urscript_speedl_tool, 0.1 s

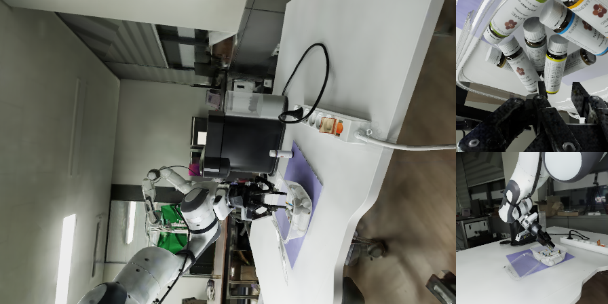R -656 241 304, 61 72 -32, 40 7 91, 34. Camera 310, -81 10 57, 13 99 0

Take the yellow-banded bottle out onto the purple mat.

speedl(in_tool([0.017, 0.004, 0.033, 0.00, 0.00, 0.00]), a=5)
rq_move(158)
